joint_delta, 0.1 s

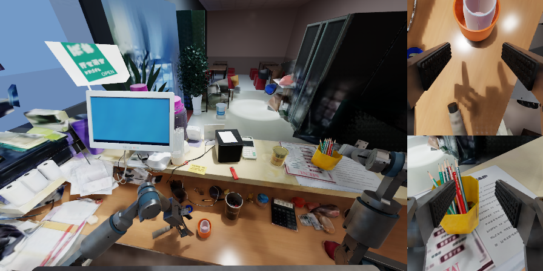R joints 130 -76 -73 -119 -20 100 11, 518 -635 431, 64 -61 -47, -71 -70 -6, 52. L joints -101 -89 143 -109 -18 94 22, 367 69 85, 7 -37 -93, -98 -18 -1, 66. Torso joints 138. Base. Camera 47 0 839, 83 0 -56, 0 -100 -1

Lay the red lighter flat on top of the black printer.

R504501493501503504504502 L500500500500500500500499 B500500500
